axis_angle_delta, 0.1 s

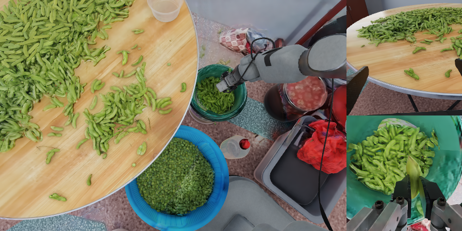R 468 -469 465, 24 0 -97, 95 -18 24, 14. L 418 351 906, 93 -21 -29, -22 -98 0, 100. Camera 356 -15 1517, 16 -16 -97, -70 -71 1

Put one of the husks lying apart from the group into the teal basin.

right position: -0.2 -0.4 -6.3; rotation: -0.89 -0.46 0.00 5.1; gripper: 1.0
